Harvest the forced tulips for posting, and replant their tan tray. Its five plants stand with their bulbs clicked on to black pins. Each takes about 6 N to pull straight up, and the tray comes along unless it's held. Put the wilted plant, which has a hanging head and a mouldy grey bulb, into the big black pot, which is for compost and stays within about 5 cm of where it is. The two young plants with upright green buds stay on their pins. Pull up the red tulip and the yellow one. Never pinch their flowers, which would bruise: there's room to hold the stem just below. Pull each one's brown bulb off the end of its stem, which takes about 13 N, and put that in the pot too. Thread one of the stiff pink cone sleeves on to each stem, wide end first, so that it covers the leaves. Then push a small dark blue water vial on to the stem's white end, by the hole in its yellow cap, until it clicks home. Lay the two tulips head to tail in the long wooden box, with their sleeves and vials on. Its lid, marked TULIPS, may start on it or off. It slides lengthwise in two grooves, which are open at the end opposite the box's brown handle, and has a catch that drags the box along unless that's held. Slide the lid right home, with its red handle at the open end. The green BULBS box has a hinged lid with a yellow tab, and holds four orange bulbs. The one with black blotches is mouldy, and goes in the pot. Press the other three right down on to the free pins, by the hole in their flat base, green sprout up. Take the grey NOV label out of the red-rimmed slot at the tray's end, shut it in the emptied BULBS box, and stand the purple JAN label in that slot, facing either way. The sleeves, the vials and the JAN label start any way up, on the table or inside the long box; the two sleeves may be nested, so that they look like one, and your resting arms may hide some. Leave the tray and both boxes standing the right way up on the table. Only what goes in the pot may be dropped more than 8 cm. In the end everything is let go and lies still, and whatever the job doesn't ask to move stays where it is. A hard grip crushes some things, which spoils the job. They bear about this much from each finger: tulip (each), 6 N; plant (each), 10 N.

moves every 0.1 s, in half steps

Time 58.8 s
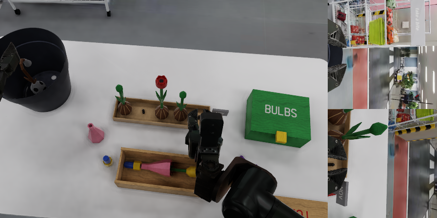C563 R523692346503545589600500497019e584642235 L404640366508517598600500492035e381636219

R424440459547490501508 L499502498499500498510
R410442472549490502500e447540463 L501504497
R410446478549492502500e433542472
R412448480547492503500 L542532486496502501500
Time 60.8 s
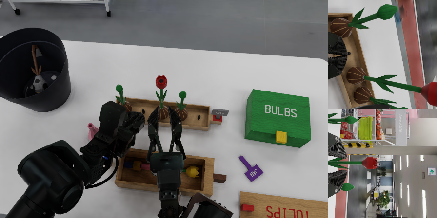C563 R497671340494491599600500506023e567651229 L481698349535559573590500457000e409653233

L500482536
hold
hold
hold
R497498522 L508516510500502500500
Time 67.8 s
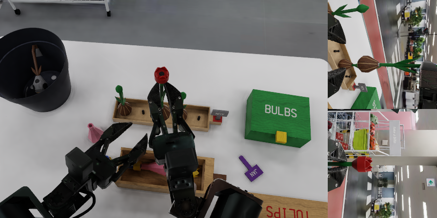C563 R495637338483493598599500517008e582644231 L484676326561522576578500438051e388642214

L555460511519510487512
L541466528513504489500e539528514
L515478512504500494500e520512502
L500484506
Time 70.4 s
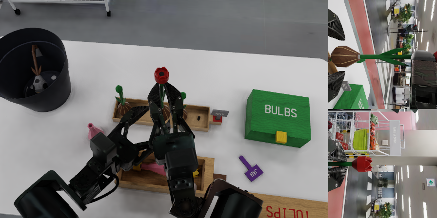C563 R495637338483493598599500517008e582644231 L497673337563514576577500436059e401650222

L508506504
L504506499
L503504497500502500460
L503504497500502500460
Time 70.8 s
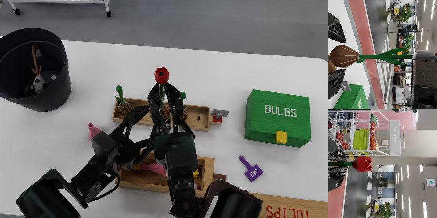C563 R495637338483493598599500517008e582644231 L498673337563514576577500436046e401650222

L501504497500502500460
L501502497500500500460
L502502499500500500460
L502502499500500500460
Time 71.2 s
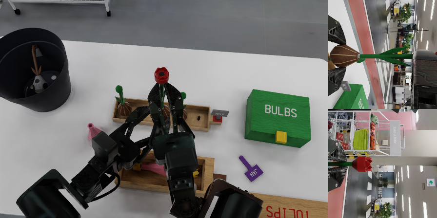C563 R495637338483493598599500517008e582644231 L498673337564513576577500436042e402650222

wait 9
L499512498
L499520498
L497526497
R501496502 L497522497
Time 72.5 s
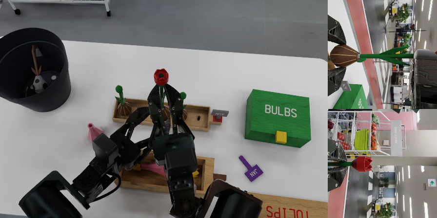C563 R495639338483494598599500517008e582644231 L498674337564512576577500436042e402651222

R501494502 L497524497
R501492502 L497528497
R501492502 L496532495
R500492500 L495538493495500504490
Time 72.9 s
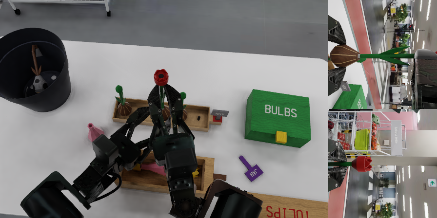C563 R495639338483495598599500517008e582644231 L499675338564510576577500436042e403651222

R500492500 L495542493493500505490
R500492500 L495542493494500506490
R500492500 L495540491494500506490
R500492500 L493540492493500505490
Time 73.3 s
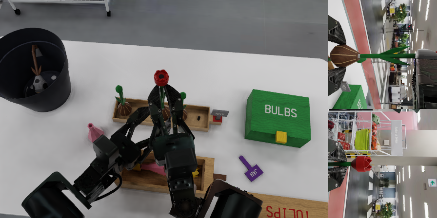C563 R495639338483495598599500517008e582644231 L499675338564509576577501436042e403651223

R500494500 L495540491491500505490
R500494500 L495540491492500507490
R500494500 L495538491492500507490
R500494500 L493538492492500507490
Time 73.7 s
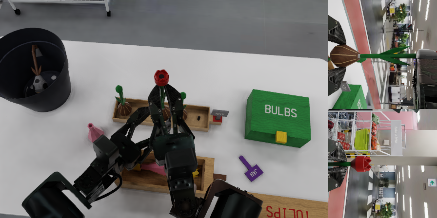C563 R495639338483494598599500517008e582644231 L499675338564509576577501436042e403651223

R500496500 L493540492491500505490
L493540492491500505490
L493540492494500506490
L493540492494500506490
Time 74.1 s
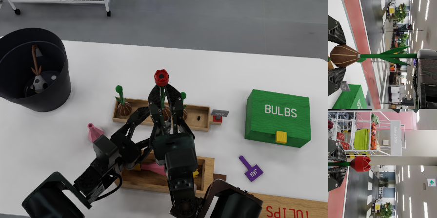C563 R495638338483494598599500517008e582644231 L499675338564509576577501436042e403651223

L493540492491500505490
L493540492491500505490
L493540492492500507490
L500500500500500500490
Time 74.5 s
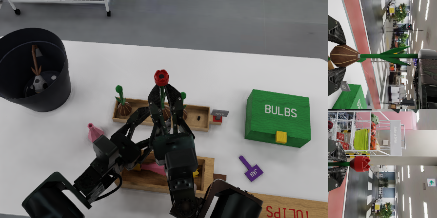C563 R495638338483494598599500517008e582644231 L499674338564509576576500436042e404651223

hold
R500504500 L499508498
R500512500 L497516497
R500512500 L497516497
R500510500 L497516497
R500510500 L497516497
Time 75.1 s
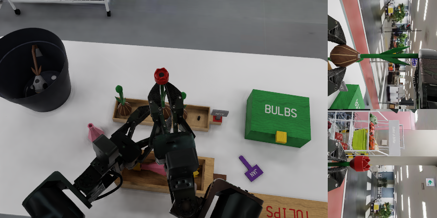C563 R496637338483493598599500517008e582644231 L499674338564508576576500436042e404651223

R500508500 L497514497
R499506498 L497512499
R499504498 L497510499
L494522496
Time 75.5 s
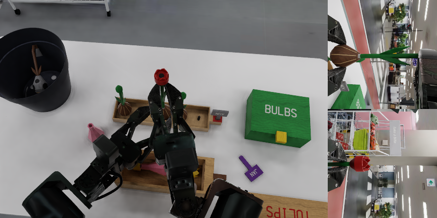C563 R496637338483493598599500517008e582644231 L499674338564508576576500436042e404651223

L493532492
L493538492
R503494501 L495532493
R503492501 L493534492
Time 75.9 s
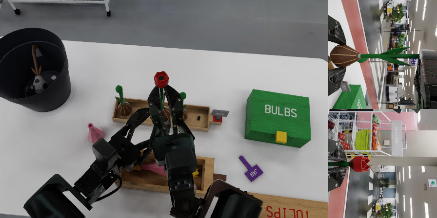C563 R495639338483495598599499517008e582644231 L498676338564506576576501436042e404652222

R501490502 L493538492
R501490502 L493542492495500504490
R501492502 L492546490493500505490
R501492502 L492548490493500505490
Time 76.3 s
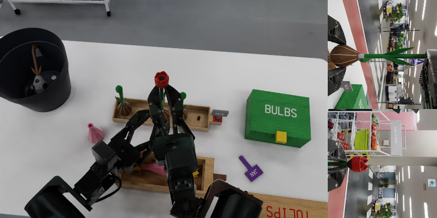C563 R496636338483492598599500517008e582644231 L498682336565509576576500435042e405652222

R501496502 L490544491493498505490
R497534497492500496500 L497494503
R499528496495500498500 L498482507505498496490
R499516498 L501482508505500496490
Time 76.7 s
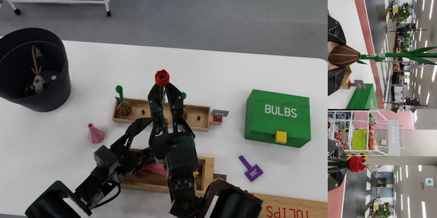C563 R496637338483492598599500517008e581644231 L497687335564512576576500435042e405652221

R500508500 L500482506
R500504500 L501478508
R499504498 L501478508
L501478508
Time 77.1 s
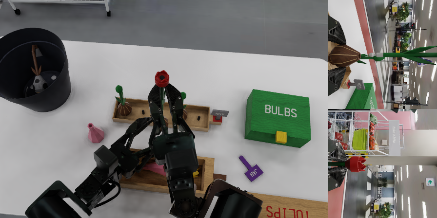C563 R495637338483493598599500517008e581644231 L497686335565511576576500435042e405652221

L498484507
L498490505
L498494505
L499496503
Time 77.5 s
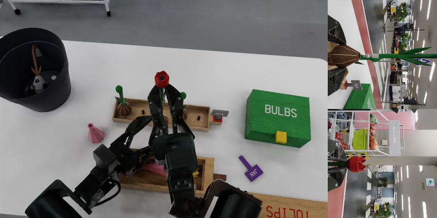C563 R495637338483493598599500517008e581644231 L497685336565510576576500435042e405652221

hold
hold
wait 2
L479502476
L458502451
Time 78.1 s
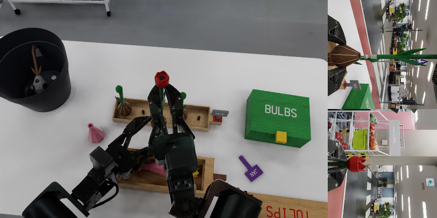C563 R495637338483493598599500517008e581644231 L494683333564509576576500435042e402650220

L430498457496496501490
L418484478496492501490
L401466509495488504490
L393460529493486505490
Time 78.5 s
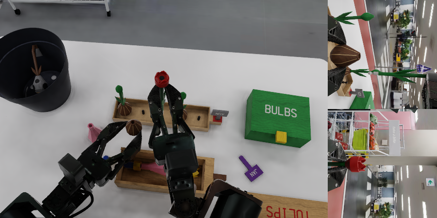C563 R495637338483493598599500517008e581644231 L476679331559512580581499441042e391643213

L389450539495484504490e455464480
L390452538495484504490e461466480
L390452536495484504490
L389452539495484504490
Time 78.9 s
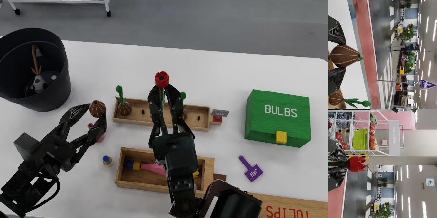C563 R495637338483493598599500517008e581644231 L454669339549517586587498451042e382636210

L389454539493484505490
L389454541494484506490
L389460547494480506490e481480500
L387468554491476505490e491492505
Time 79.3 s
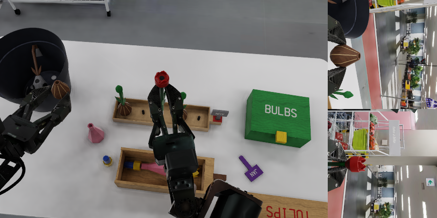C563 R495637338483493598599500517008e581644231 L434662347538522590592498461042e376630211

L390478561491472505490
L393482571490468508490
L395492575487466506490
L397492576489466506490
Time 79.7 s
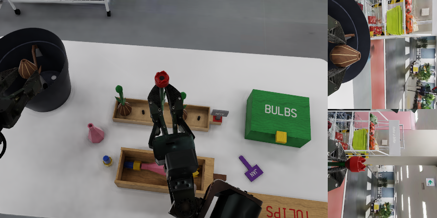C563 R495637338483493598599500517008e581644231 L408659362512533594599499487042e375630219

L440494546493480505490
L486496515
L502506499e506508500
L502506499e508508497
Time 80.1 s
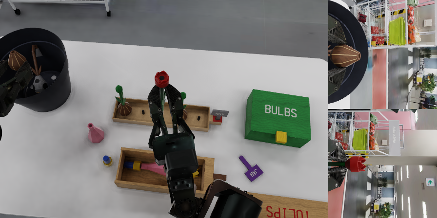C563 R495637338483493598599500517008e581644231 L404659366507535594600500493042e376631223

hold
hold
hold
hold
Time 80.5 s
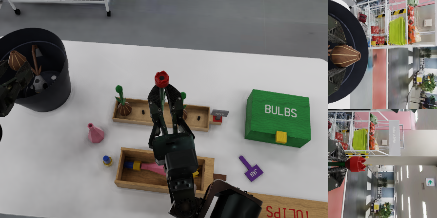C563 R495637338483493598599500517008e581644230 L404659366507535594600500493042e376632223

hold
hold
R515506507491504529500 L500500500500500500518
R531514515482510557500 L500500500500500500518
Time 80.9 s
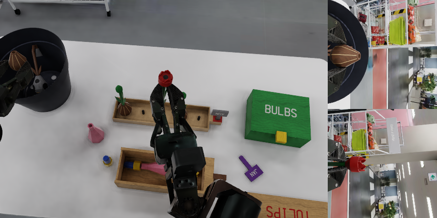C563 R498638339486495599598515514008e580646229 L404659366507535593600500492047e376632223

R536518517479512567500 L500500500500500500516
R535518515479512567500 L500500500500500500507
R538516517479514567500e448528453
R538516517479514569500e443528452
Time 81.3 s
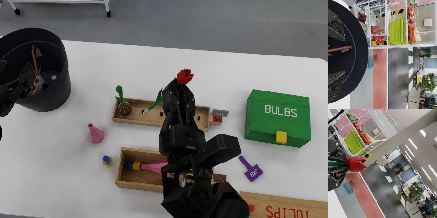C563 R505642342495506600579561500008e571651221 L404659366507535594600500492059e375631223

R539516514480514570500 L525502457493522505500
R537514515479512569500 L548502413484544510500
R535512515481512568500 L552506395480550515500
R538508517481514568500 L555508396480552515500
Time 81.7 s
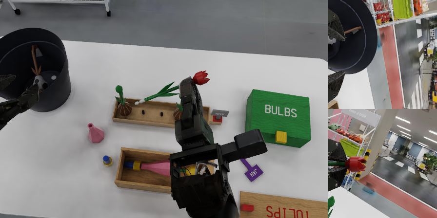C563 R513646345497520598539591482008e563654216 L415659350532545583592504462059e367619217

R535510515481514568500 L562528404480556515472
R538506517481514568500 L562544417479558518472
R537510515481512568500 L567568437478558516479
R539506516481514568500 L567582456480558515492e475440593
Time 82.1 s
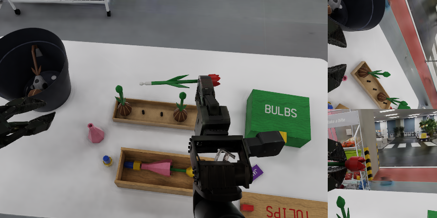C563 R519650348493533594489593466008e557655214 L429669334557561556567505426033e361607222

R525500510490510539500 L565584467481550513500
R510492505499504511500e525496517 L534558482487532511500
Re539494520 L529562481485532512500
R496492501 L527548486490526508500e522554528
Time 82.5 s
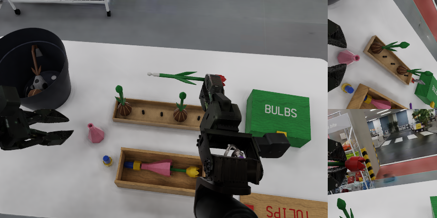C563 R522650349492535593478591464008e559655216 L438682329563570532544501410032e361604237

R494494502 L521518499496510501500
R498496501 L503502501
hold
hold
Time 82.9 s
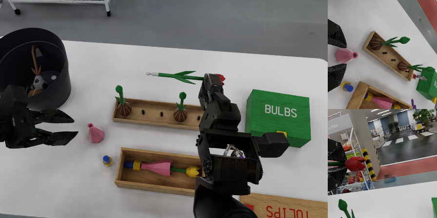C563 R522649349492534593477591465008e559655216 L439683329564571530542501409032e362607238

hold
hold
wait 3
L513518508
L524530513
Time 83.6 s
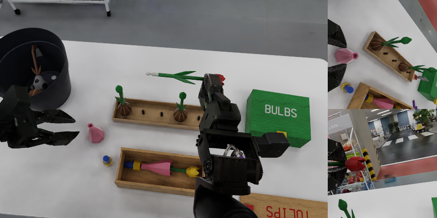C563 R522649349492535593477591465008e559655216 L440685330563571530542501409032e363610239

L527526512
L521520512
L518516509
L515514507
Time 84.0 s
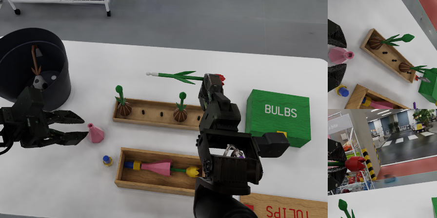C563 R522649349492534593477591465008e559655216 L445690332564571530542500409032e367616240

L511512507
L508510506
L508508506
L510508505
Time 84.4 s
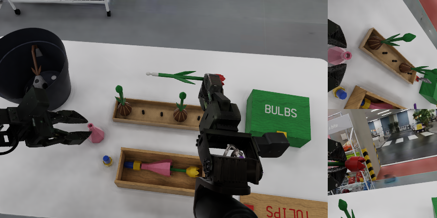C563 R522649349492534593477591465008e559655216 L446692333564571530542500409032e368619241

L510510505
L508508506
L505504502
hold
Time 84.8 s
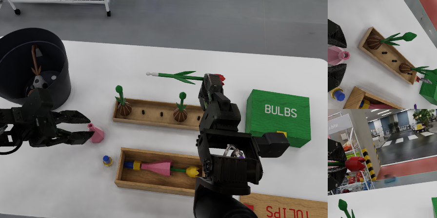C563 R522649349492534593477591465008e559655216 L447693333564571530542500409032e370620242

hold
hold
L501500502500500500468
L501500502500500500468
L501500502500500500478
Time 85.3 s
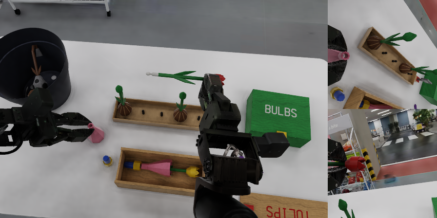C563 R522649349492534593477591465008e559655216 L448693334564571530542500409017e369620242

L500500500500500500484
L500500500500500500484
L500500500500500500484
L500470500499498498490
L503440501499498496490
L513416512495488474490
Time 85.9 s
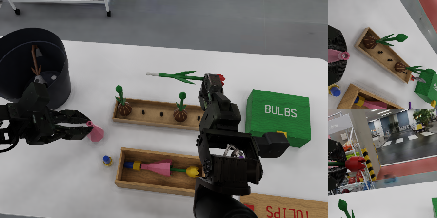C563 R522649349492534593477591465008e559655216 L449685333567568530544496410017e368619241

L525410517489478451490
L521416518485474444490
L522420520483474445490
L522418522485474444490e526548466
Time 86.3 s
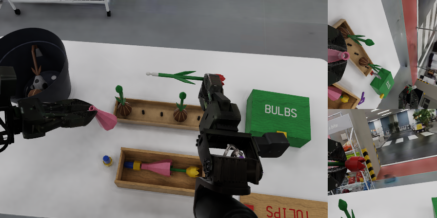C563 R522649349492534593477591465008e559655216 L455667336584541536551466421017e370622236

L524418521485472444490e533556461
L523418517483472445490
L523418517485474444490
L525418517484474442490
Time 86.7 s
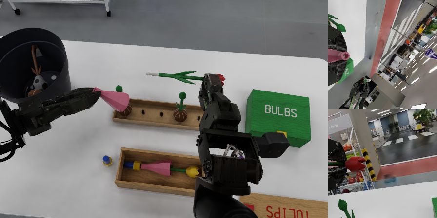C563 R522649349492534593477591465008e559655216 L460652340587514548546440434017e376632230

L525418517482474443490
L524416515485474444490
L524414515485474444490e587562457
L513450508490486465490e558540473
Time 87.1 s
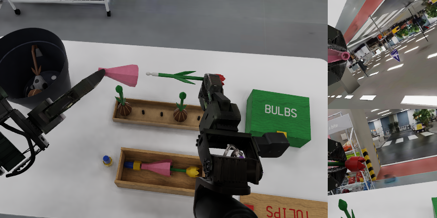C563 R522649349492534593477591465008e559655216 L466634343575485564525416452017e391645222

L503482501499496490490
L494498502
hold
hold
hold
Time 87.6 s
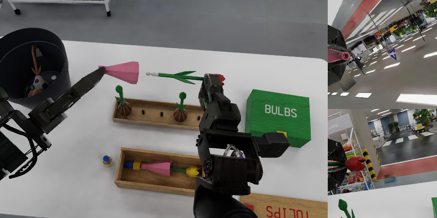C563 R522649349492534593477591465008e559655216 L466633343574484565523415452017e394646221

hold
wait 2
L518504502
L535510505
L558512503500504500490
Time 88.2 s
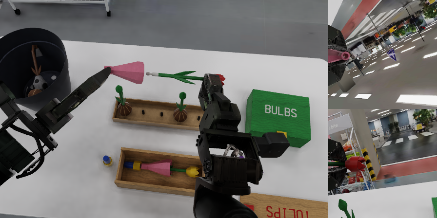C563 R522649349492534593477591465008e559655216 L471635344574484565524416452017e396648221

L566514502
L568514502
L568514502
L562514502
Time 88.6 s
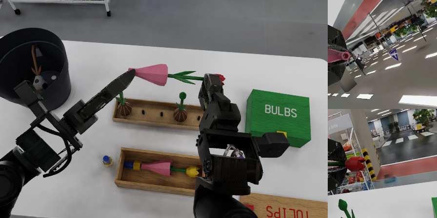C563 R522649349492534593477591465008e559655216 L484638345574484565524416452017e403651224

L558512501
L551512501
L544510499
L536508500
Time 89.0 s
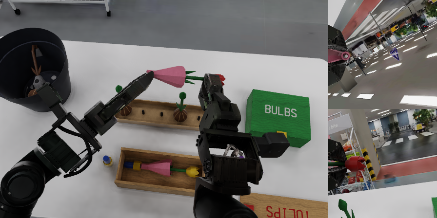C563 R522649349492534593477591465008e559655216 L493640345575484565524416452017e409653225

L522504501
L517502500
L517504500e493498511
L519504500e489496512
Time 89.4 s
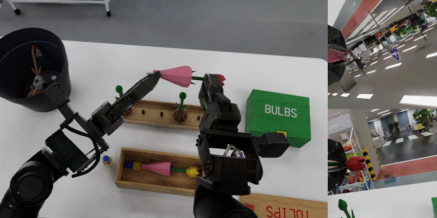C563 R522649349492535593477591465008e559655216 L496641345574484565524416452017e410654226

L518506498
L518504498
L517504500
L517504500
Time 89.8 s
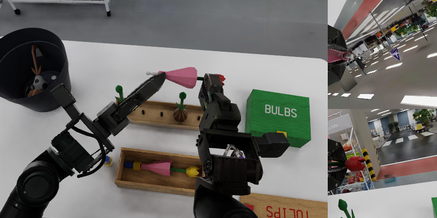C563 R522649349492535593477591465008e559655216 L499641345575484565524416452017e410654227

L511502501
L504500501e490496508
Le487496506
L504502499
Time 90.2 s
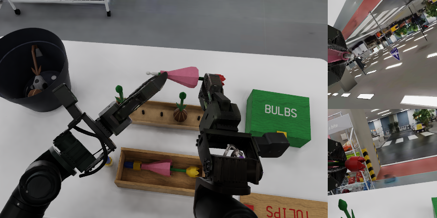C563 R522649349492534593477591465008e559655216 L500641345575484565524416452017e410653228

L504502499
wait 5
L500500500500500500514
L500500500500500500514
L500500500500500500512
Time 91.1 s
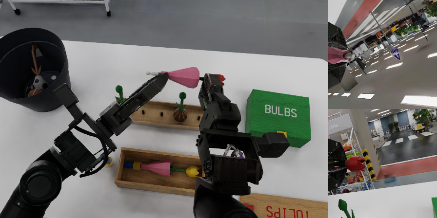C563 R522649349492534593477591465008e559655216 L500642345575484564524416452027e409653228

L500500500500500500505
hold
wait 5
L476506479
L452510459
